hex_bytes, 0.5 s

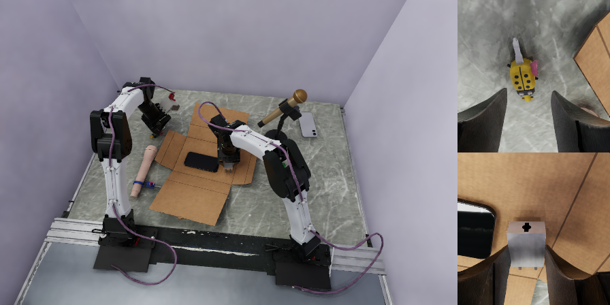R 18 891 499, 0 97 26, 100 -1 3, 36. L -306 885 660, 19 97 13, 64 -3 -77, 47. Camera 924, 2 85 53, 100 -2 0

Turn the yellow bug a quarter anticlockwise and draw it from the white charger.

7FC8038028037FF7F9FFF81A7FC77D80A80E7FE74A
